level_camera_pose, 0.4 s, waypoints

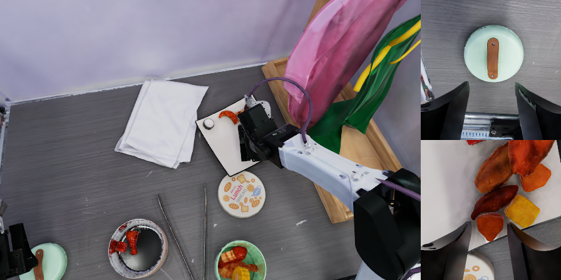R 139 738 312, 2 88 48, 99 -7 10, 47. L -428 667 10, -7 96 28, 96 -1 27, 57. Camera 769, 0 90 43, 100 0 0
R535685328502588548599493510047 L393667253493596528596499527057

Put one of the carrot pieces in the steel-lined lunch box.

R535684328501588548599493511004 L393667253493596528596500527058
